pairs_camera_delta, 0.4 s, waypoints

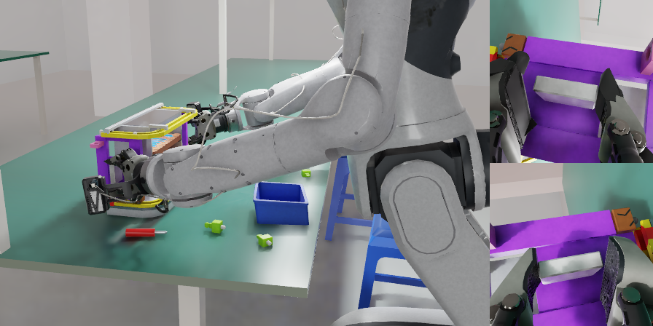R -191 -72 1458, -93 29 -20, 21 92 34, 45. L -271 24 1139, -71 1 71, -16 -98 -15, 45. Camera 452, 0 -96 -29

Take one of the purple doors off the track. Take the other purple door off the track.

R: position x=-13 y=-4 z=+5 rotation rx=-0.1 ry=+0.5 rz=+0.4 grip=-45 | L: position x=-13 y=-2 z=+2 rotation rx=+0.2 ry=+0.0 rz=+0.0 grip=-45
